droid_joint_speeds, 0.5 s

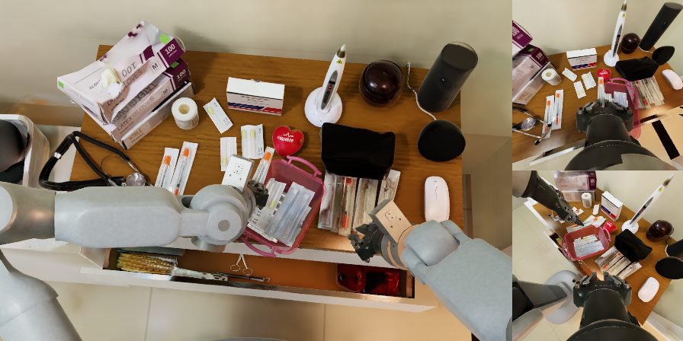R joints -81 -71 26 136 124 -6 -12, 347 -191 131, 30 27 -91, 67 -74 1, 19. L joints 142 54 -99 -120 -151 13 -61, 452 5 105, 45 -20 -87, -34 -94 4, 12. Camera 86 -5 1305, 31 1 -95, 3 -100 0

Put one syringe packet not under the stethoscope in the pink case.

[0.00, 0.00, 0.00, 0.00, 0.00, 0.00, 0.00, 0.80, 0.15, 0.19, -0.22, -0.01, -0.04, 0.04, -0.13, 1.00]
